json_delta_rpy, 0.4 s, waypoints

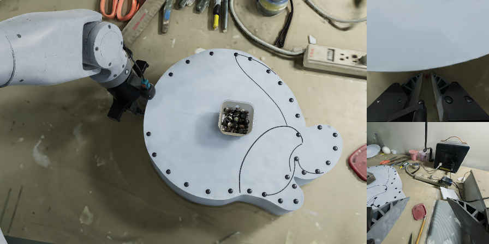R 354 -414 210, 77 27 -58, 35 -94 4, 82. L 408 146 16, -9 -33 -94, -97 24 1, 20. Camera 118 4 852, 31 5 -95, 16 -99 0

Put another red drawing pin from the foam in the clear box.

{"left": {"position": {"x": 0.6, "y": -0.2, "z": -7.0}, "rotation": {"roll": -0.1, "pitch": -0.1, "yaw": -0.1}}}
